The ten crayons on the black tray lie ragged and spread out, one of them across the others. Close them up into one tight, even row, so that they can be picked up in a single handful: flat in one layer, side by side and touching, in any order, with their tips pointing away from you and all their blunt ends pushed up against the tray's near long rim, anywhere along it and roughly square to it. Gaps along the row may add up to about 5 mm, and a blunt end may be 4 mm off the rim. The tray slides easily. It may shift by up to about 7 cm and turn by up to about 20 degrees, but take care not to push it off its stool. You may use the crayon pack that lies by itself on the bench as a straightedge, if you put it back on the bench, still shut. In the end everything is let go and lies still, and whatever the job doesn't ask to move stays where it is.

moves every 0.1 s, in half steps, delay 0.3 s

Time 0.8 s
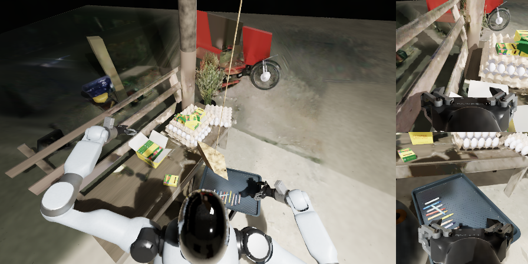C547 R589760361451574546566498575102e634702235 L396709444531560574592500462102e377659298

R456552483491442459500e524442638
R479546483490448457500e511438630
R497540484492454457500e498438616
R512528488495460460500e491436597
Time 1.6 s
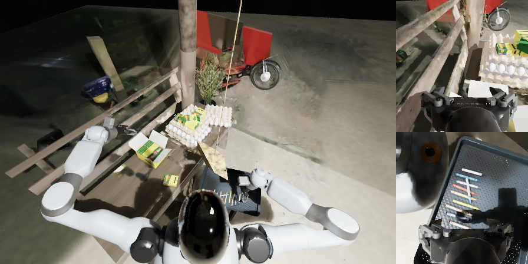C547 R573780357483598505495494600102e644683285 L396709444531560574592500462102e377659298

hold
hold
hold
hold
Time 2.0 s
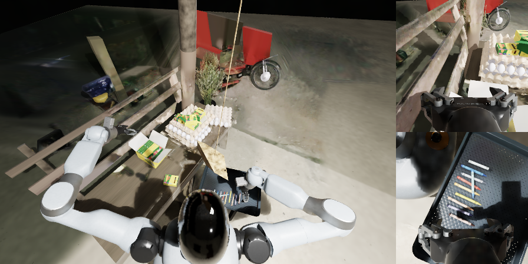C547 R575781357491600504486495599102e642678292 L396709444531560574592500462102e377659298

R478508504497500492460
R457518508493500485460
R431534514495498483460
R413544515499498484460
R431546512501498482460e333372659
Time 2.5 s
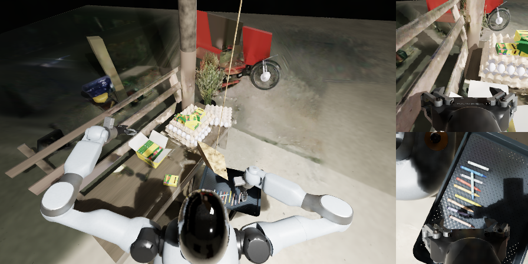C547 R572781358495600502488497599083e638673299 L396709444531560574592500462102e377659298

R452540517503498481470e343418623
R464536513502498487486
R473532507501496492495
R484520501e460500527
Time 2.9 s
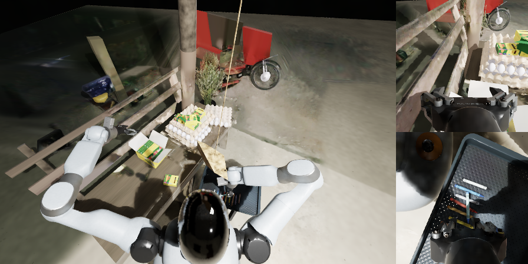C547 R555789361504600501488499599029e615654329 L396709444531560574592500462102e377659298

R494508501e480494512
hold
hold
hold
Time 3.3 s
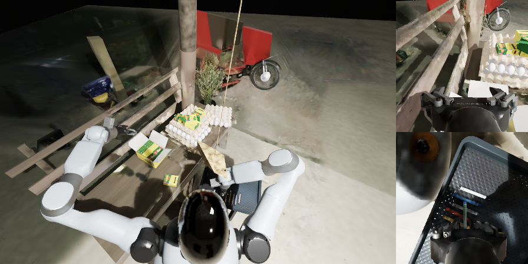C547 R550794362509600502487500599020e601651340 L396709444531560574592500462102e377659298

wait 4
R505510503
R507518505
R506516501e468484512
R504512497e455474512
R509508503
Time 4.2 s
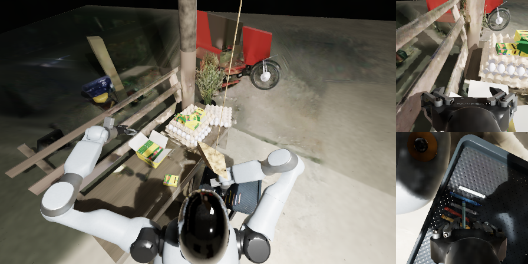C547 R551795363509600502487499599020e600651340 L396709444531560574592500462102e377659298

R506506501
R500504498e461478507
R499504496498500500486e461478507
R507500503500500498486
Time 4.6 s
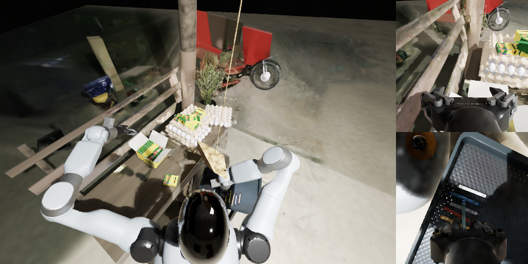C547 R551797363509600502487499599020e594648342 L396709444531560574592500462102e377659298

R504500501500502500491
hold
hold
hold
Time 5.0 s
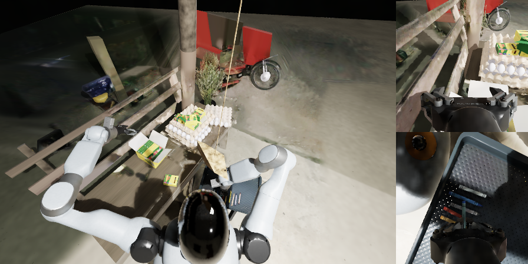C547 R551798363509600502487499599007e590646343 L396709444531560574592500462102e377659298

R500494498
R500486498
R498482500e462464492
R498482500e454460492
R507488505
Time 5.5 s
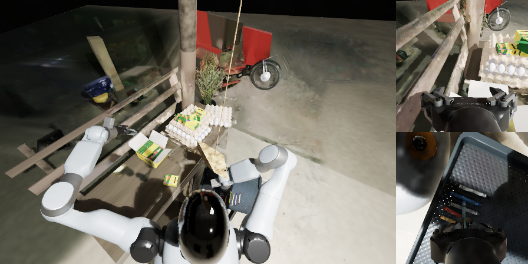C547 R551797363509600501487500599007e590645342 L396709444531560574592500462102e377659298

R507494503
hold
hold
hold
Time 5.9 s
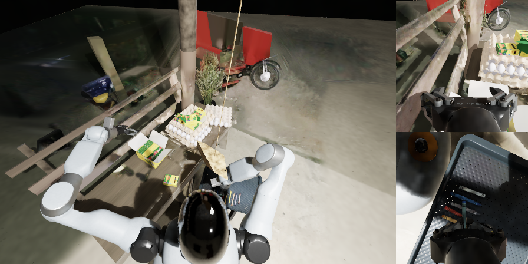C547 R551795362508600501488500599007e585640341 L396709444531560574592500462102e377659298

hold
R492500501500486498500
R483502505498474498500
R471502507496458499500
R464504513496448499500
R459504511496444499500e482514515
R459504509496446499500e499522516
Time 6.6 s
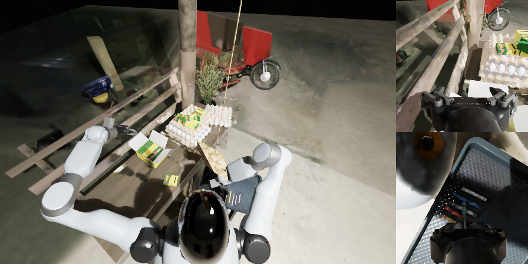C547 R549795363509600501474501597007e581640342 L396709444531560574592500462102e377659298

R452506506494448501500
R455506508494446501500
R459504511494444499500e497524517
R461504511494444499500e513532518
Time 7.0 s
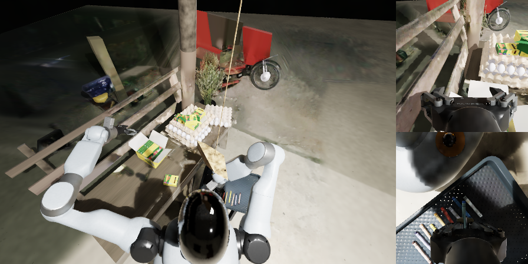C547 R542795364510600502438505578007e577641345 L396709444531560574592500462102e377659298

R457510508494454503500
R465512506496462501500
R477522506498472498500e516542522
R485528505498480500500e535558524
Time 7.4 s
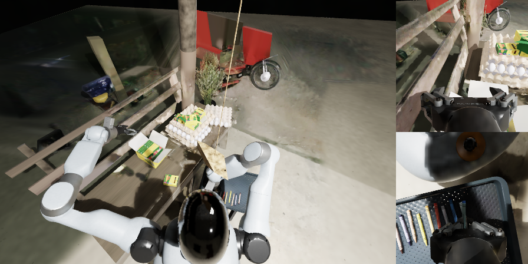C547 R534796365510600501412508547007e574645348 L396709444531560574592500462102e377659298

R489526496497492505500
R497518496
R513508496e541528501
R525502494e556526496
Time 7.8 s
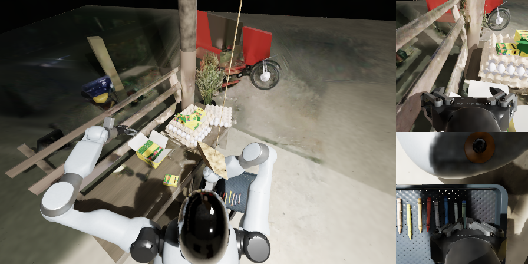C547 R531800366510599502405509529007e576651351 L396709444531560574592500462102e377659298

R537500481
R549496477
R561494477
R561494479e556494472
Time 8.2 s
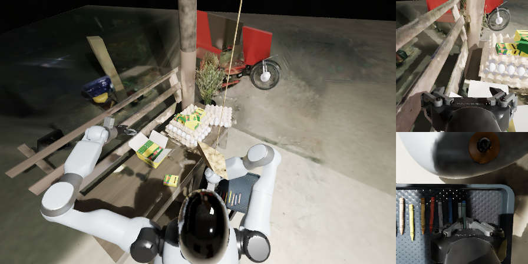C547 R534801365509600502404509528007e583655350 L396709444531560574592500462102e377659298

R561494479e556496470
R561494477
R559494479
R561494479
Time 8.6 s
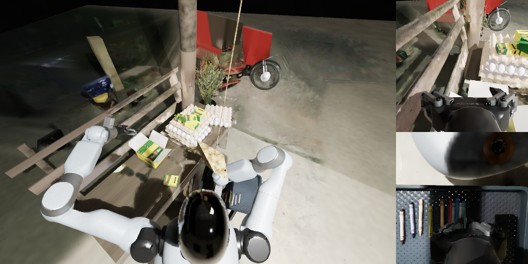C547 R545800361509600502404508528007e593653346 L396709444531560574592500462102e377659298

R551496481
R542496484
R528498489
R521498492
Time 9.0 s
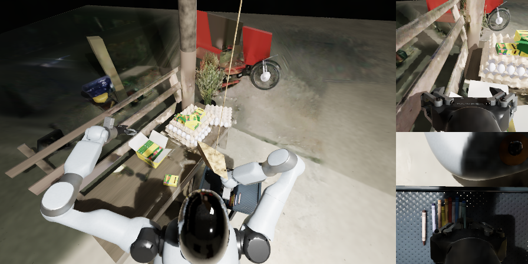C547 R557799357509600502404508528007e601651339 L396709444531560574592500462102e377659298

R511498496
R504498499
hold
hold
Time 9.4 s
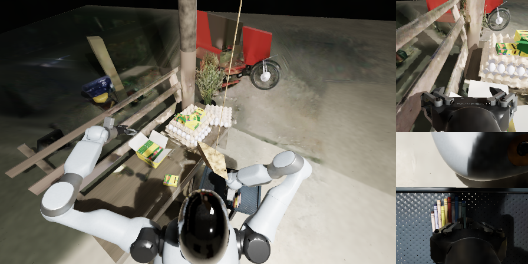C547 R563799355509600501404509528007e605650336 L396709444531560574592500462102e377659298

hold
R496490501
R492478501
R499476508502516500500
R507482515504530499500
R518490523506548501500
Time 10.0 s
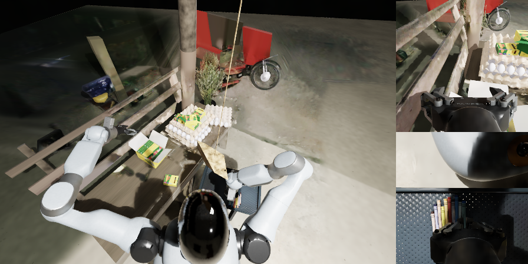C547 R563798355509600501405509529007e606649335 L396709444531560574592500462102e377659298

R524494530506560501500
R526496532506564501500
R524496532508564501500
R525498528506564501500
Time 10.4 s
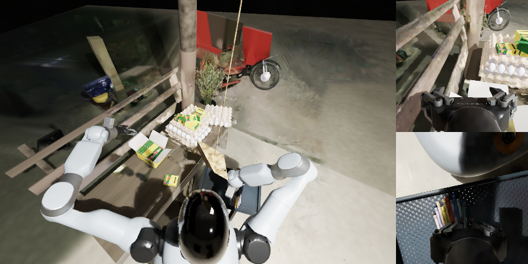C547 R565795357509600501416508553007e609649332 L396709444531560574592500462102e377659298

R525498526507564503500e539530479
R527498528507564503500e537530479
R525500528507564503500
R526498530506564501500
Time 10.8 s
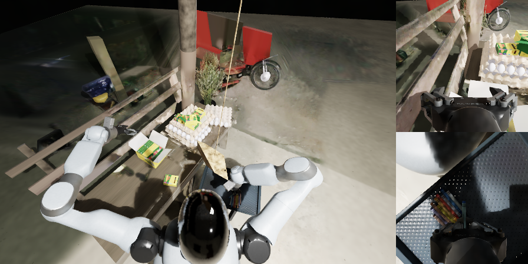C547 R570794364510600501450504586007e615652328 L396709444531560574592500462102e377659298

R525498528506564501500
R521504527506556501500e489488506
R518508521506548501500e459458523
R528510519506532497500
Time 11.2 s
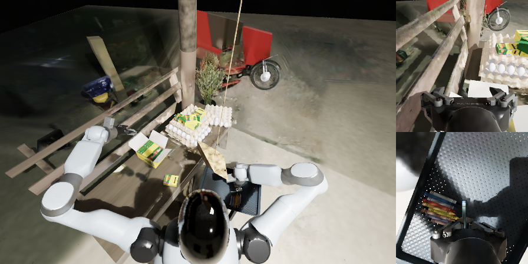C547 R575793369509600501495499600007e621657325 L396709444531560574592500462102e377659298

R525514514504522497500
R511518502500512500500e477488518
R505516495e467480522
R505506493
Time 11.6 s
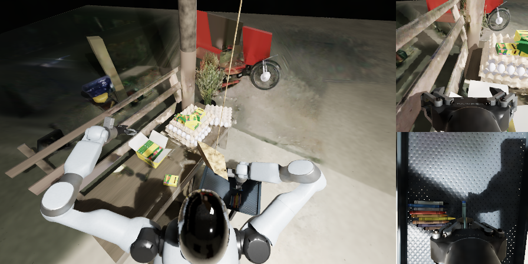C547 R578794373508600502525496597007e618654327 L396709444531560574592500462102e377659298

R503502491
R495502483e472476511
R494502475e464468513
R497498474
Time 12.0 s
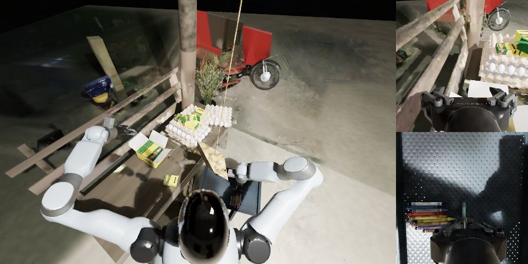C547 R579797373508600502528496596007e614652329 L396709444531560574592500462102e377659298

R495500472
R493502473e469476510
R493502471e460470513
R499500474
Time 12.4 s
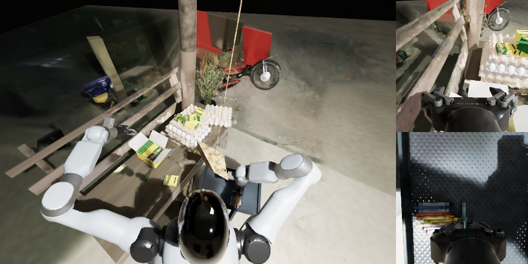C547 R578797368508600502528496596007e610648330 L396709444531560574592500462102e377659298

R495500472
R494500477e462478513
R495500481e448472517
R504500487
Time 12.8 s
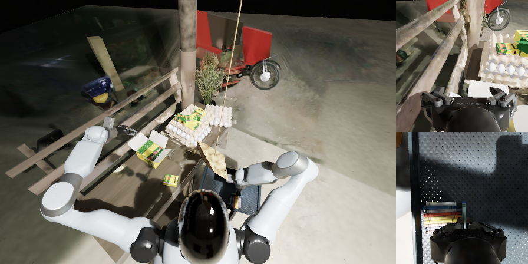C547 R576797363508600502528496596007e605644331 L396709444531560574592500462102e377659298

R502500486
R498500490e473488509
R499502494e473490511
R504500499
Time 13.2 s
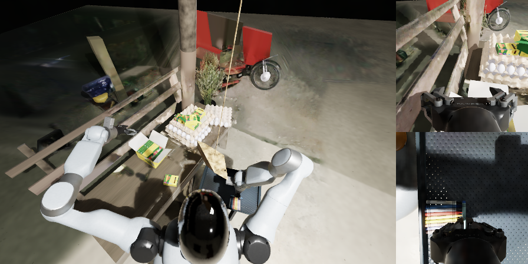C547 R575797360508600502528495596007e599640333 L396709444531560574592500462102e377659298

hold
hold
hold
R500488502
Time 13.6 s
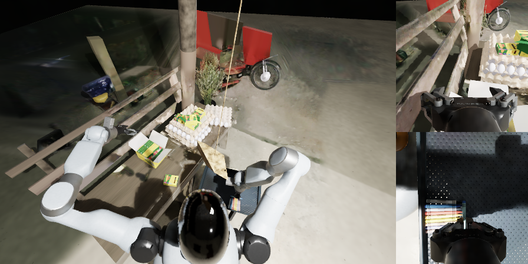C547 R575798359508600502528496596007e596639334 L396709444531560574592500462102e377659298

R501478504
R494478503500486498500e459470497
R487484498498470498500e448472505
R482492491495452497500
R478500488493440497500
R475502486494436499500
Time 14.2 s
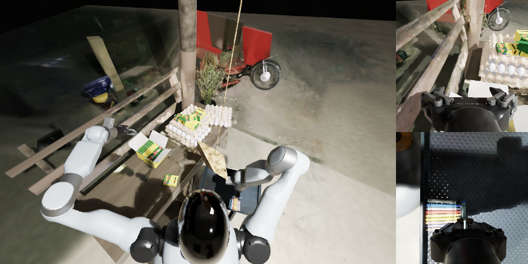C547 R574794360508600502521496598007e592635333 L396709444531560574592500462102e377659298

R475504486494438499500e491504508
R476504482491438497500e503508506
R467506484492438499500
R467506486494438499500
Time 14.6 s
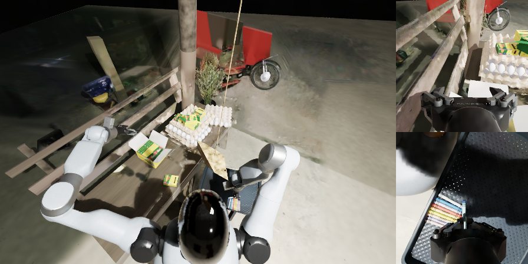C547 R569794358509600502478500598007e583633335 L396709444531560574592500462102e377659298

R471504485492436499500e495508509
R473504484492436499500e513512506
R467504486494438501500
R471508485494444499500
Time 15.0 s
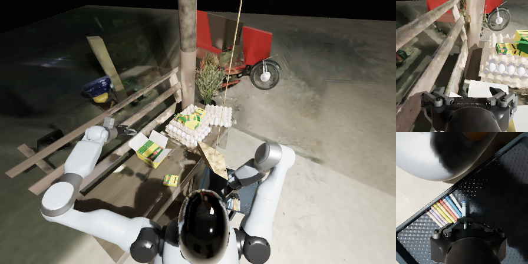C547 R564794355510599502436505577007e580633337 L396709444531560574592500462102e377659298

R478512488494452499500e513520514
R484518491496466501500e537532514
R483522493496480503500
R493520493498490500500
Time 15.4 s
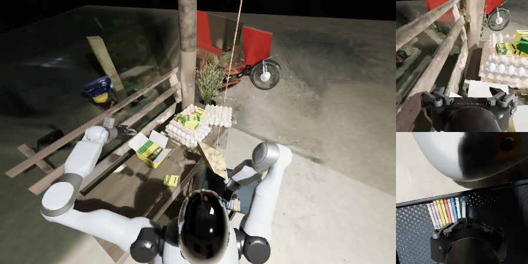C547 R560795352510599502410509542007e579634338 L396709444531560574592500462102e377659298

R499516494e530524507
R508508490e544520498
R509504484
R518502485
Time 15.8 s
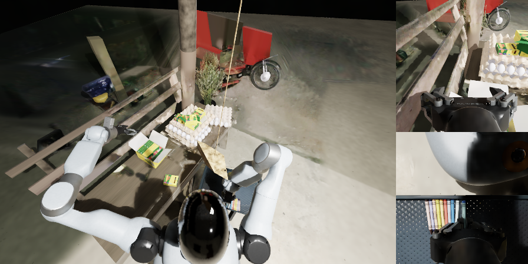C547 R558798351510599502405509529007e583638341 L396709444531560574592500462102e377659298

R522500488
R519498493
R513498494e521502490
R506500497500500500507e517504493
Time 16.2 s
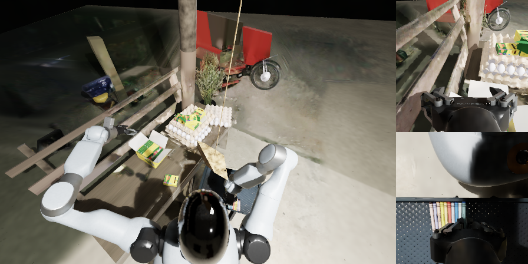C547 R561799349510600502405509529007e588641340 L396709444531560574592500462102e377659298

R502500498500500502507
R498500498500500502506
hold
hold
